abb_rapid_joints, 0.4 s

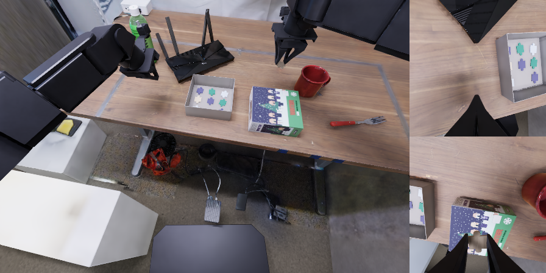R joints -78 28 88 -64 -89 -35 79, 690 -209 159, 1 2 -100, 2 -100 -2, 23. L joints 49 -32 -51 79 68 17 -69, 667 174 117, 30 -34 -89, -29 -92 26, 0. Torso joints 16. Base. Camera 219 24 516, 50 0 -87, -1 -100 0
T_ROB_R: MoveAbsJ [-77.8,27.5,87.9,-64.0,-88.7,-35.1,79.2], vmax, fine, tool0;
T_ROB_R: g_MoveTo 23.0;
T_ROB_L: MoveAbsJ [49.3,-31.9,-51.2,79.1,68.2,17.1,-68.6], vmax, fine, tool0;
T_ROB_L: g_MoveTo 0.0;
Set_torso [16.3];
Set_base [0.0,0.0,0.0];

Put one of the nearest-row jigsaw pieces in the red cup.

T_ROB_R: MoveAbsJ [-80.6,32.2,88.5,-48.4,-88.7,-10.5,82.0], vmax, fine, tool0;
T_ROB_R: g_MoveTo 19.2;
